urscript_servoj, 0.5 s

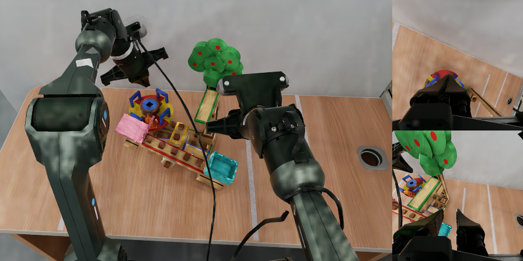R joints 10 61 -48 -3 43 3, 282 -104 202, 63 11 -77, 17 -99 0, 25. L joints 2 113 -97 -15 65 -13, 451 133 133, 26 -22 -94, 32 -90 30, 0. Camera -112 -31 712, 58 3 -81, 6 -100 0
servoj([0.1725, 1.0575, -0.8306, -0.0503, 0.7543, 0.0488]) # right
rq_move(191) # right
servoj([0.0415, 1.9706, -1.6858, -0.2658, 1.1399, -0.2295]) # left
rq_move(255) # left

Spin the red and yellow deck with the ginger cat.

servoj([0.0561, 1.9872, -1.5908, -0.2855, 1.0346, -0.1794]) # left
